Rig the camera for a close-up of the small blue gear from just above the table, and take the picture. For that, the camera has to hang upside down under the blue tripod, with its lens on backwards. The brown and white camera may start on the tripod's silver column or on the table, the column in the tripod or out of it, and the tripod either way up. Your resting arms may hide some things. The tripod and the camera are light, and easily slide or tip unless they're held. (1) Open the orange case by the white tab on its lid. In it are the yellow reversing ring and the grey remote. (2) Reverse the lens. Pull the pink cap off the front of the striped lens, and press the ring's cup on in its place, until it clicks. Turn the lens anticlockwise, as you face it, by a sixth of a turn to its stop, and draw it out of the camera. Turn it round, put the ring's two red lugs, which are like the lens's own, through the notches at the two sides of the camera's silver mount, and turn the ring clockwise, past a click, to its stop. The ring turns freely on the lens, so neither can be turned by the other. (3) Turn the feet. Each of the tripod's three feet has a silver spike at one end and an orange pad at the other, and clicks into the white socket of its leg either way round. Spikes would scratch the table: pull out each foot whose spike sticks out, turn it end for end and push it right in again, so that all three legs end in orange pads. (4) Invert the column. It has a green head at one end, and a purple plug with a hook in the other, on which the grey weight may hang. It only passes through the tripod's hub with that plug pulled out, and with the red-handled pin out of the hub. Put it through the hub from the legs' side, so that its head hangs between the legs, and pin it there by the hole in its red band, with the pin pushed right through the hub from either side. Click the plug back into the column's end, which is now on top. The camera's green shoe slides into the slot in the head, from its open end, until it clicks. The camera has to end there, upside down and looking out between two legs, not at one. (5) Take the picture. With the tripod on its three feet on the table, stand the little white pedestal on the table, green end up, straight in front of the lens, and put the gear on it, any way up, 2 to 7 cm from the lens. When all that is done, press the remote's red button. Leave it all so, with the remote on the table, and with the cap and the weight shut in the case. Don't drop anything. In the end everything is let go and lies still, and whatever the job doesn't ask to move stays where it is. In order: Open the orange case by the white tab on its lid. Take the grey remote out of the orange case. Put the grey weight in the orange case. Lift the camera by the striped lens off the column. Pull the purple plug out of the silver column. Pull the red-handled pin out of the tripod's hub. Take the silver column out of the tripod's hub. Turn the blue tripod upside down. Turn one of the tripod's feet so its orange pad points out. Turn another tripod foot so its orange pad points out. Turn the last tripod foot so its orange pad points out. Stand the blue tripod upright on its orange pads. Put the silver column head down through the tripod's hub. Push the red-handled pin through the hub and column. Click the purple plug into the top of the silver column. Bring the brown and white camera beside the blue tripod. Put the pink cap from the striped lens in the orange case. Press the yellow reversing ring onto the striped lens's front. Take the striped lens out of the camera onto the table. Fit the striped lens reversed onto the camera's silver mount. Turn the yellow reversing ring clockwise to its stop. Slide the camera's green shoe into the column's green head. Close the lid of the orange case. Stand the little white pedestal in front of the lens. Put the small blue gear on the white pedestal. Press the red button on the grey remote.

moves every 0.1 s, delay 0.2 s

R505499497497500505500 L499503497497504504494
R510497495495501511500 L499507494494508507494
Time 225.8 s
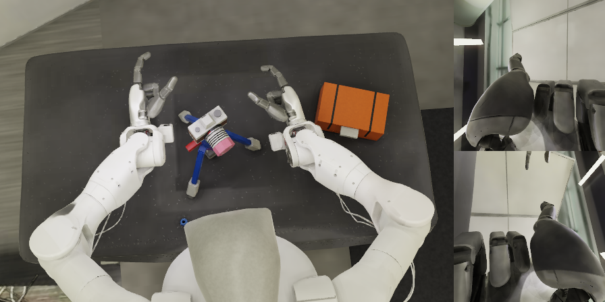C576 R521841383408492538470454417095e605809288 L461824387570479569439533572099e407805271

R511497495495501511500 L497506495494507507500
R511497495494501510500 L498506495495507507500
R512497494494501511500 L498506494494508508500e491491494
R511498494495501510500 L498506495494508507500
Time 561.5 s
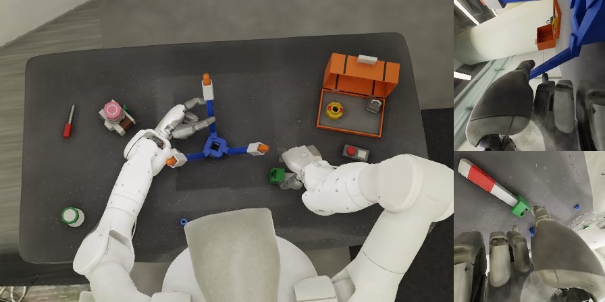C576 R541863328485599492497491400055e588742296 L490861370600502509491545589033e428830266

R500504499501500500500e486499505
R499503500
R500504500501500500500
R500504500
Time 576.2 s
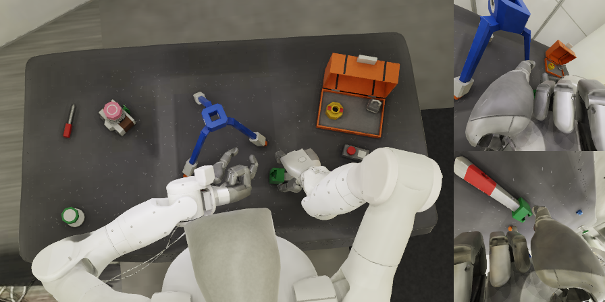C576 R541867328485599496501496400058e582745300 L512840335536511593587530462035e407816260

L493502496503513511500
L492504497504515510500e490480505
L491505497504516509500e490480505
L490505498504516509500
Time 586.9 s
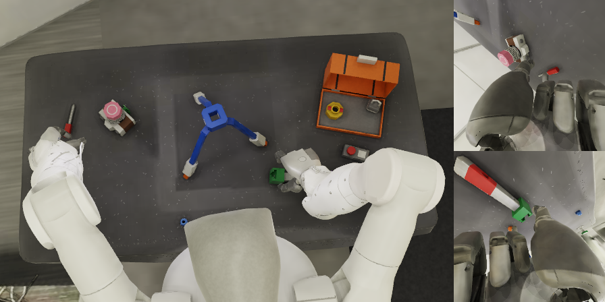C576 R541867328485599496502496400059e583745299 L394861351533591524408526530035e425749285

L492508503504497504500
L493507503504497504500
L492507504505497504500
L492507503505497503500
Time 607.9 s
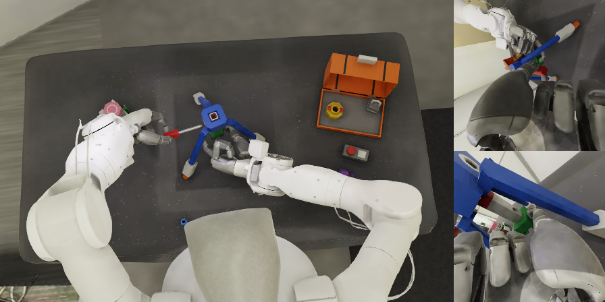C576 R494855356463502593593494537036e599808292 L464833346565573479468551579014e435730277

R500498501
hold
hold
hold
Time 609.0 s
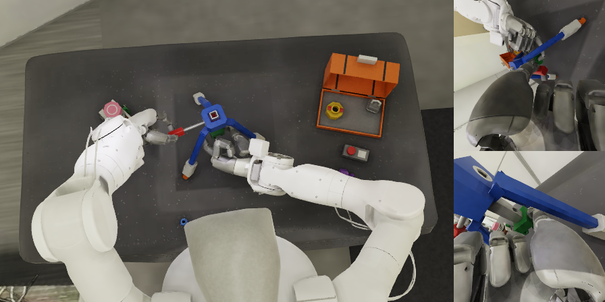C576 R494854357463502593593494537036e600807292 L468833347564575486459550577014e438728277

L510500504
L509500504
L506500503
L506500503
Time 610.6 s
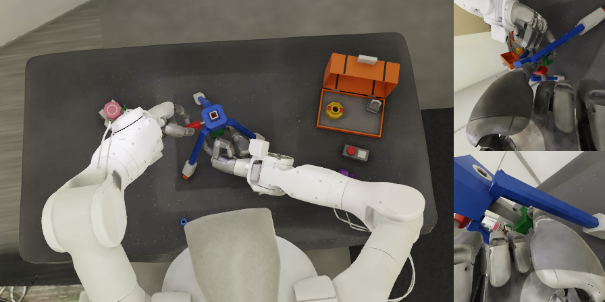C576 R494854357463502593593494537036e600809291 L478833351564575486459550577014e441730280

L503500502
L503500502
L503500502
L503500501
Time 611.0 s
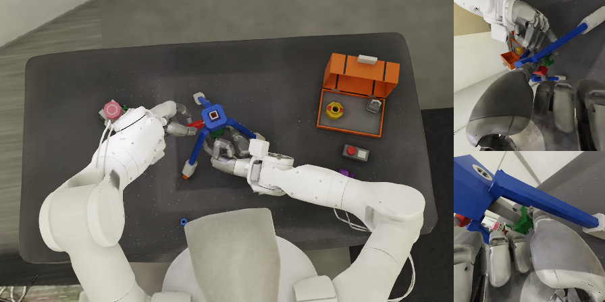C576 R494854357463502593593494537036e600809291 L479833352564575486459550577014e440731280

L503500501
L502500502
hold
hold
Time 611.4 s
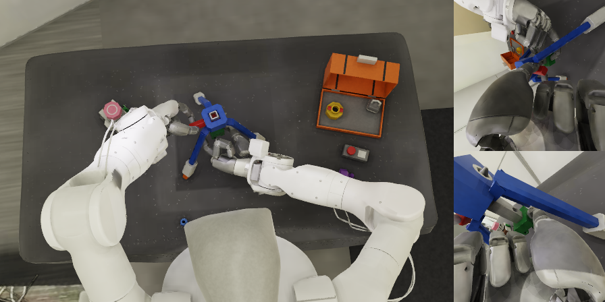C576 R494854357464502593593494536036e600809291 L480833353564575486459550577014e440731280

hold
hold
R499500499500500500519 L501500500500499500520
R499500499500500500519 L501500500500499500520
R500500500500500500513 L500500500500500500516
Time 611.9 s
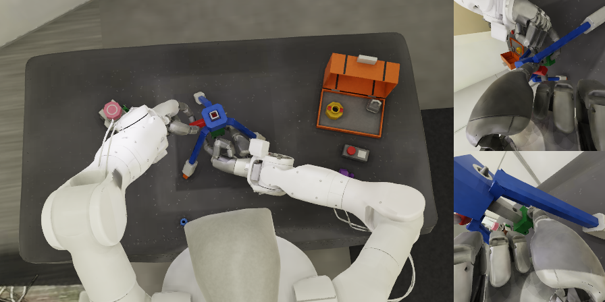C576 R494854357464502593593494536039e600809291 L481833353564575486458550576014e441731280

hold
hold
hold
hold
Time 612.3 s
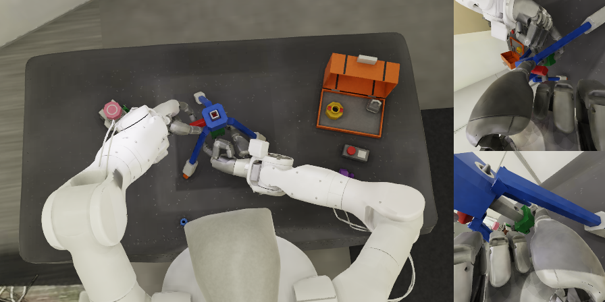C576 R494854357463502593593494537051e601809291 L481833353564575486458550576029e440731280

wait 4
R502500494 L497497501
R504500489 L494493501
R506501487 L493491502
R505500488 L494492502
R505500488 L493493502
R505500487 L493492501
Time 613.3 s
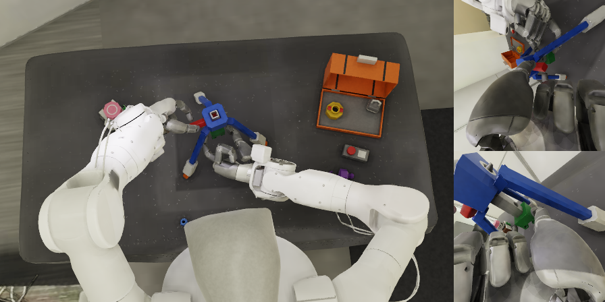C576 R496853352464502593593494536051e603808289 L478830353564575486459550576029e439730279

R506501487 L493491501
R505501488 L494492502
R507499490505497498500 L494497501498499495508
R509497490509495497500 L495501499495498491508
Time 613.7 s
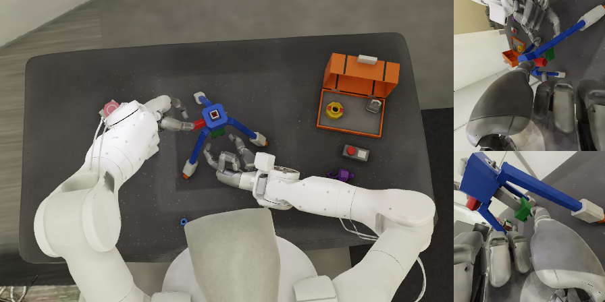C576 R498853347464502593593494536051e607807287 L476826354564575486459550576029e437730278

R509497490510495497500 L495503499494497489505
R509497490511495497500 L496502499494498489508
R510497490511495497500 L496502499494498488508
R510497490510495497500 L496502499494497488505e481515503
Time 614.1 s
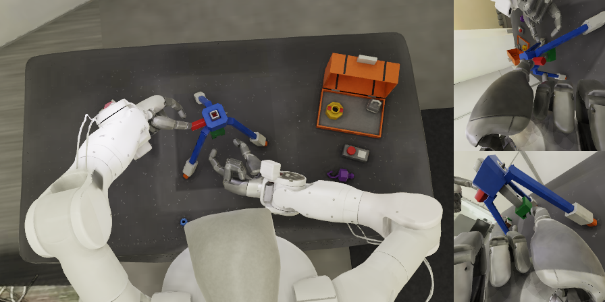C576 R502852342456490589589484542051e610806285 L473827353575564482465561571039e432733278

R509496490510495497500 L495503499494497489509
R509496491511495497500 L495503499494498489508
R509497491511494497500 L496502499494498489500
R509497490511494497500 L496502499494498489508
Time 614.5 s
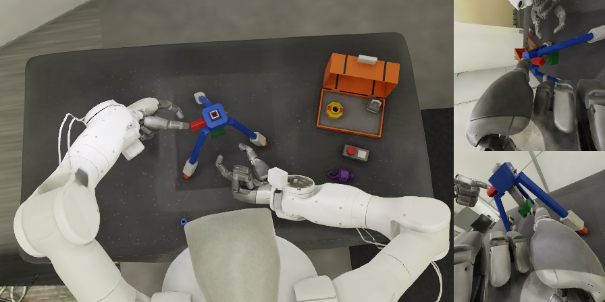C576 R506851338449478583585473545051e614803283 L471828353585548480474573564050e426739280

R509497490511495497500 L496503499494497488508
R509497490510495498500 L495503499494497488505
R510496490510495498500 L495502499494498489509
R510496490511495497500 L496502499494498489508
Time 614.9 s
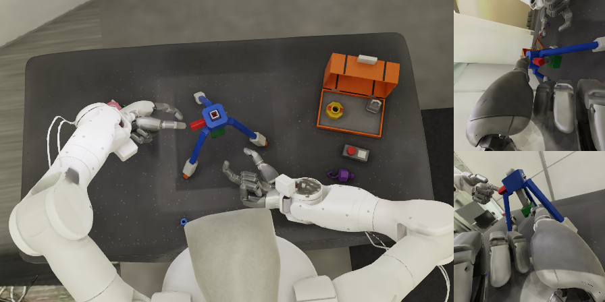C576 R509850334441467574580462547051e617801280 L470829352593531479485582556057e421745281

R509497490511495497500 L496503499494497489505
R509497490510495497500 L496503499494497489509
R509497490510495497500 L496502499495498489508
R509496491511494497500 L495502499495498489505
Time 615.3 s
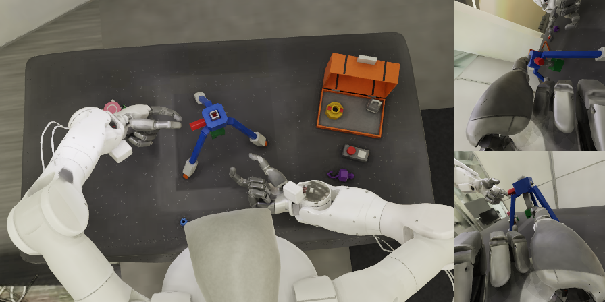C576 R513848329434459563574451546051e620798278 L468830352597514480497588548068e418752282

R510496491511495497505 L495503499494496489506
R511496492512496498505 L495504500493496489506e488519498
R509496493511497498500 L495504500493496490500e488519497
R510494494511498499500 L494505500493495490500
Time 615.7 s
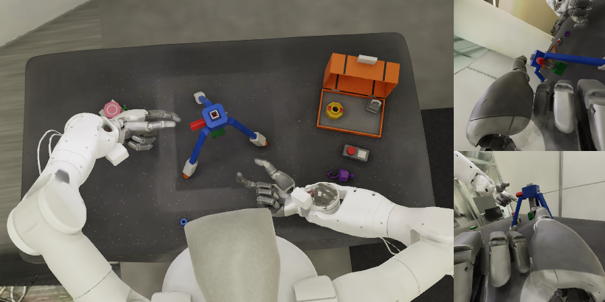C576 R517847325428452550569441542055e622796275 L466831352599496484510591540075e415758283

R511493495512499500500 L495505501493494490500
R510494496511499500500 L496505501493494491500
R510494496512499500500 L496505501493494492500
R511493497513500500500 L495506501493494491500e488517493
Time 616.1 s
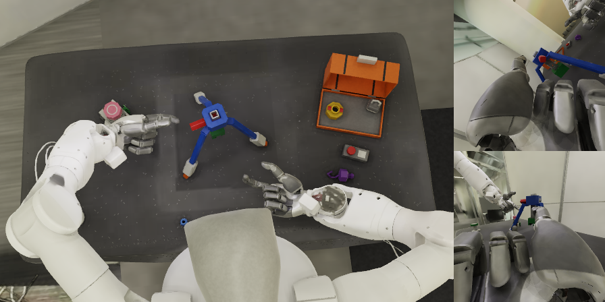C576 R522844323426445540567434533055e624795273 L464833352598481494520593532076e411765282

R511493497512501500500 L495505501493494491500e486518491
R511493497512500500500 L493506502493493492500
R512493497512500500500 L494506502493493491500
R511493498511500500500 L495505501493494491500
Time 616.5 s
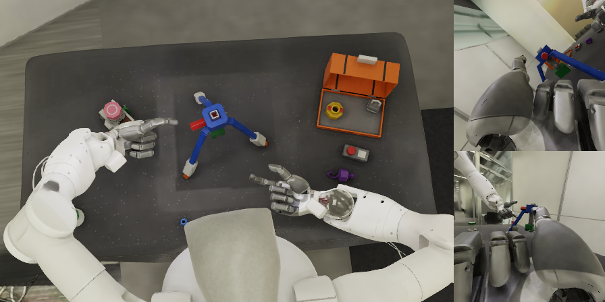C576 R526841321426439528567429520055e625794271 L462835353595468505529592525076e408771280

R511495499512498498500 L495506501491493490500e490517492
R513497499514497496500 L494507502490492488500e489520489
R508498500509498497500 L494506501494495493500
R508502501507496494500 L495505501494495493500
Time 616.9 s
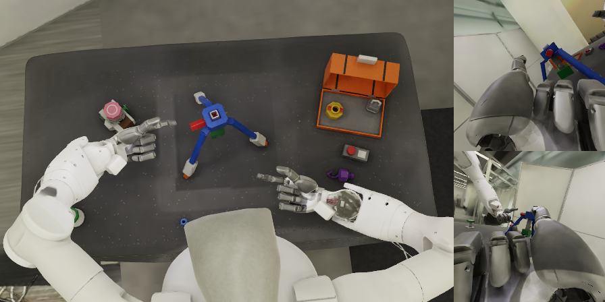C576 R531839320424437514564424508055e627792269 L459837353587455520542589517076e405776278

R511505501510493490500 L494506502491492489500
R512506503511493488500 L493509501489491487500
R512506503511493488500 L493508502489491487500e492517489
R507503502506496493500 L496505501494495493500e492513490
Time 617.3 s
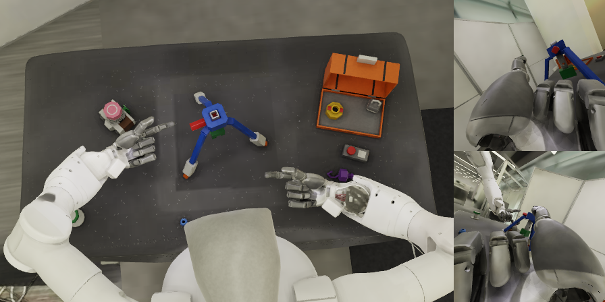C576 R535841321416446499554416502055e628790268 L457840354577446534553584512076e403781275

R507503502506495493500 L494506501493494493500
R510506502509493489500 L493507502490492489500
R507504502506496493500 L496505501494495492500
R507504502506496493500 L496505501494494492500
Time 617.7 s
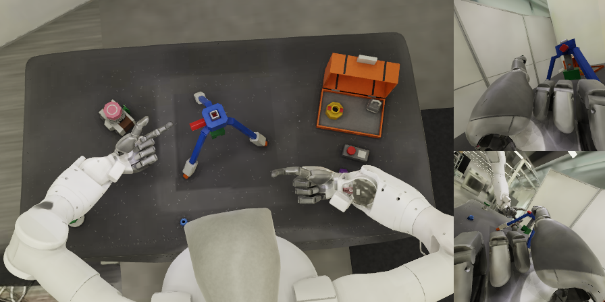C576 R539843322410459486541409496055e628788267 L454842355565441548564577508076e401785272

R510506501509493489500 L494506502491492489500
R507503502506495493500 L496506501493495493500
R507503502507495493500 L496505501494495493500e496509492
R510506501510493489500 L494506502491492489500e495511490
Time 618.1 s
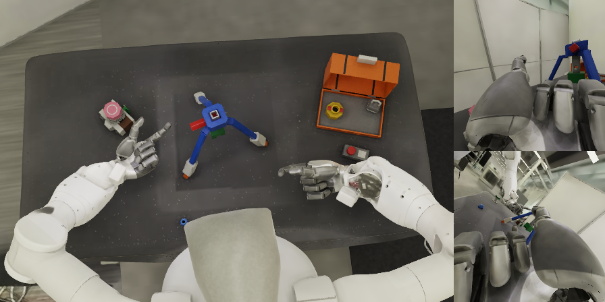C576 R542845322407471477532406490055e629787267 L453844355553439559571570507076e400788270

R507503502506496493500 L495506501493495492500
R507504502506496493500 L496505501494495492500
R510506502509493489500 L494506502491492489500
R507503502506496492500 L496505501493495493500
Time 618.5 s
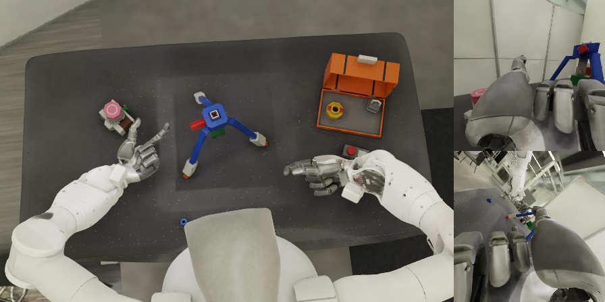C576 R546847323407487466521404481055e629785266 L450846356539439569580560507076e399791268

R506503502506496493500 L496504501494495493500
R510506501509493489500 L494506502491492489500
R507503502506495493500 L496505501493495492500
R506503502507495493500 L496505501494495492500e497507492
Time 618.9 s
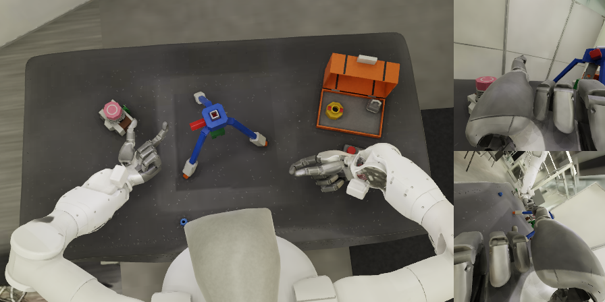C576 R550849323410505458508405471055e629784266 L448848357523444580587549509076e398793266

R509506501510493489500 L493506502491492489500e496509490
R507503502506496493500 L495506501493495493500
R507504502506496493500 L495505502494495493500
R510506501509493489500 L494506502491492488500
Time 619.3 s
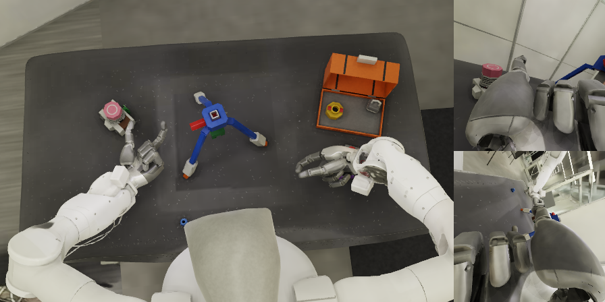C576 R553851324414519453500407463055e630783265 L446850358511450586591540512076e397795263

R506503501506495493500 L496505501494495492500
R506503502506495493500 L496505501494495493500
R510506502509493489500 L494507502490492489500
R506503501506496493500 L496505501493494493500e498507492
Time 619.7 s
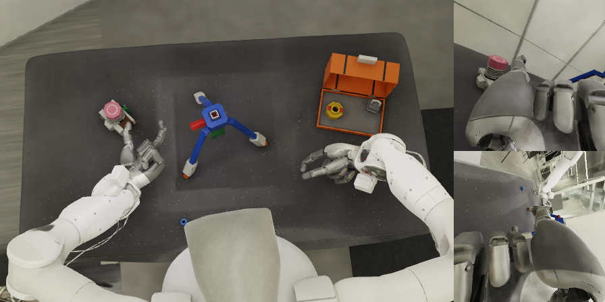C576 R556853324422535448492412453055e630782265 L444852358496458591594529517076e397796262

R507504501506496493500 L496506501494494493500e498509492
R510506502510493489500 L493511501491491489500
R506503502507495493500 L496507501494494493500
R506503502506496493500 L497507500495493494500
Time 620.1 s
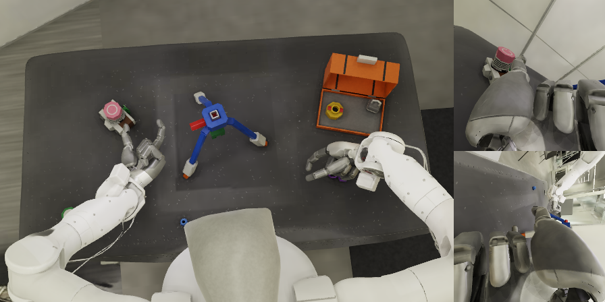C576 R560855325433552447485421441055e630782264 L441855359480471594595518525076e396798259

R509506502508494490500 L495511501493490492500
R507504501506495493500e500494500 L496509501494493494500e501511493
R507503501506495493500e500494500 L496508501494493494500e501513491
R509504503509494490500 L494513499492490491500
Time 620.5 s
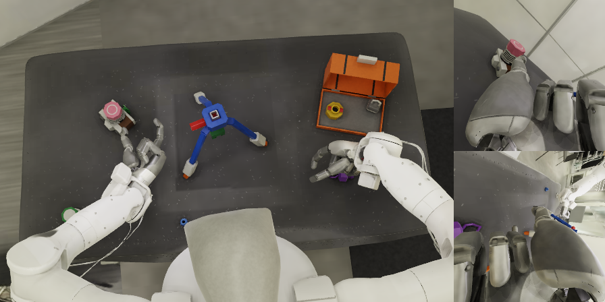C576 R563858325443563448481428434055e631781264 L440858360468481593593512534076e397801259

R507504501507495492500 L497510500494492493500
R507504501507495493500 L496509500494492494500
R509506502508494490500 L495511501493490492500e504514493
R506504501506496492500 L497509501494493493500e504516490
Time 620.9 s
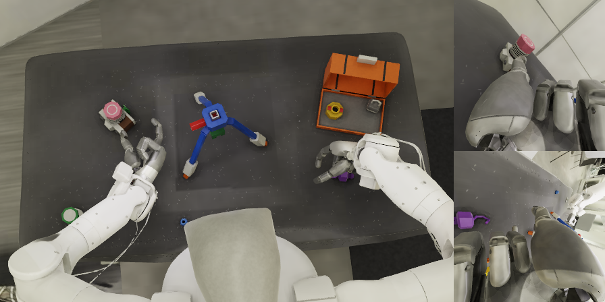C576 R566859326456576452479439424055e631780263 L437862360455494589589506546076e397805256

R506504501507495493500 L497512499493493493500
R510506502509493490500 L495512500492490492500
R507504501506495493500 L496509500495492493500
R507504501506496493500 L496509501495492493500e506515493
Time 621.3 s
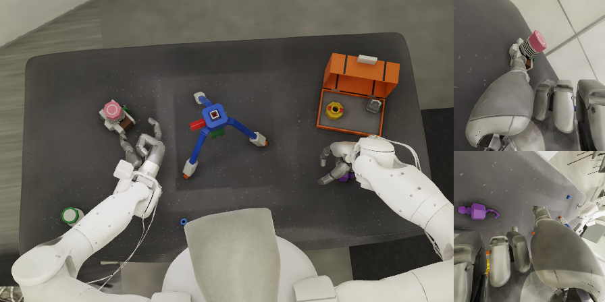C576 R570862327471586458478451416055e631779262 L435867360443508582582502557076e399810254

R509505501508494490500 L495511501493490492500e508519492
R507504501506495492500 L497511499493493493500
R506504501506495493500 L497509500494493494500
R507505501507495492500 L496509501494492493500
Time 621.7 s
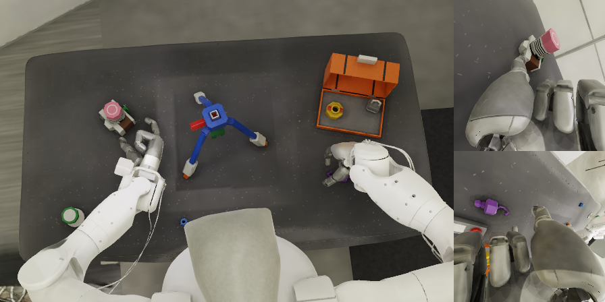C576 R573863327484592465479462410055e632779261 L433870360436521573575499566076e402815253

R507505500507495492500 L496510500494492493500
R504503500504497496500 L499507500496495496500
R504503500503497496500 L501503500
R506504501505496494500 Le506512491
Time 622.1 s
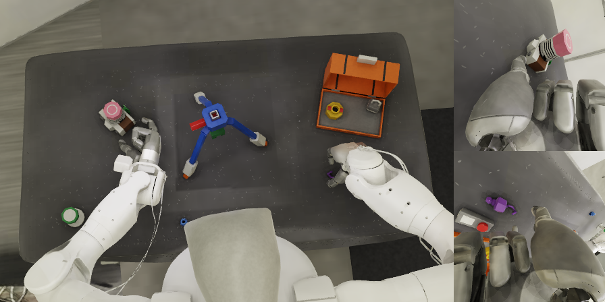C576 R576865328496596472482472406055e632779260 L431874361430531565568498574076e404819251

R506504501506496493500 Le507514488
R505503500505497494500 L502503498
R504503500504497495500
R504503500504497495500
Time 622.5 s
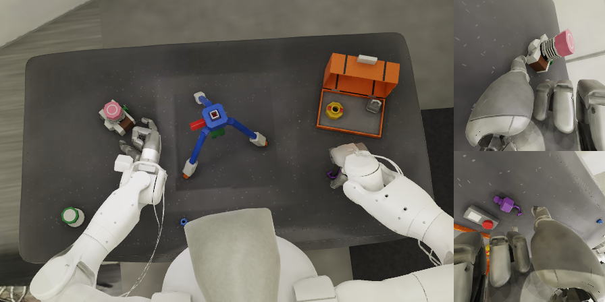C576 R578866328506598480485481403055e632780259 L431874361430532564567498574076e406823249

R504503500504497496500 Le507512491
R504503500503497496500 Le510515488
R503502500502498497500 L502503498
R502502500503498497500
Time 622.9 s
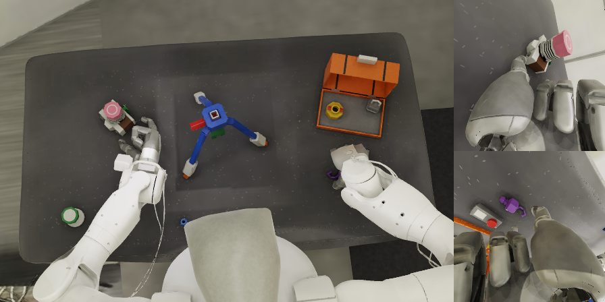C576 R580868328513598486488488402055e632780259 L431874361430532564567498574076e408825248

R502502500502498497500
R502502500502498498500 Le508510492
R502502500502498497500 Le509512491
R502502500502498497500 L501503498
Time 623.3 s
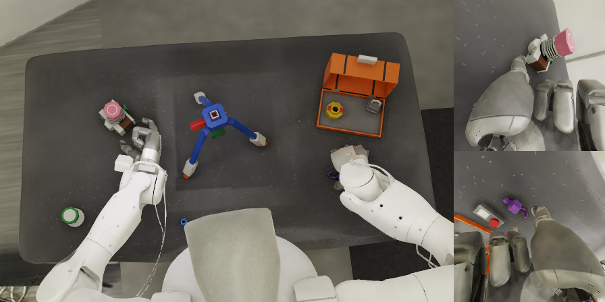C576 R581868329518598490490492401055e632780259 L431873361430531564567498574076e409827246

R502502500503498497500
R503502500503498497500
R503502500502498497500 Le506506495
R503502500502498497500 Le507507494
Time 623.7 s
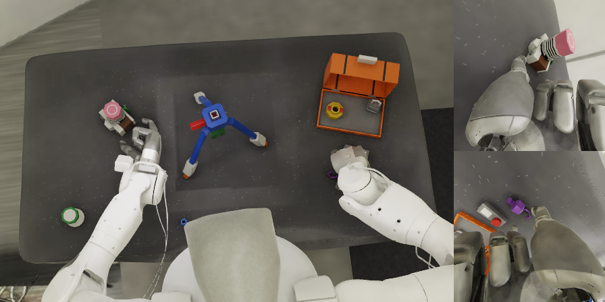C576 R583869329523597494493496400055e632780259 L431874360430532564567498574076e412830244

R502502500503498497500 L502501500
hold
hold
hold
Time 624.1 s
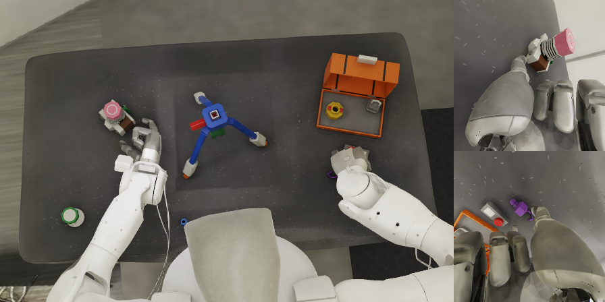C576 R584870329526597498496499400055e632780258 L432874361430532564567498574076e413831243

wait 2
R501504500
R503507499
R503508499
R502507499499501500500
